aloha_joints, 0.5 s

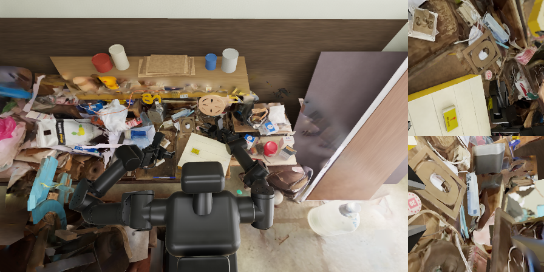R joints -39 -15 46 -50 -39 6 26, 632 -23 51, 61 72 -33, 71 -68 -19, 45. L joints -10 65 -15 -134 82 57 21, 413 193 173, 58 -40 -70, -57 -82 0, 106. Camera -149 12 1321, 49 -3 -87, -2 -100 2
[-0.171, 1.127, -0.261, -2.342, 1.434, 0.993, 0.372, 0.99, -0.687, -0.259, 0.801, -0.872, -0.685, 0.106, 0.455, 0.42]

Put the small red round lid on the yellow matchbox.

[-0.171, 1.127, -0.261, -2.342, 1.434, 0.993, 0.372, 1.00, -0.770, -0.187, 0.842, -0.780, -0.659, 0.229, 0.429, 0.42]
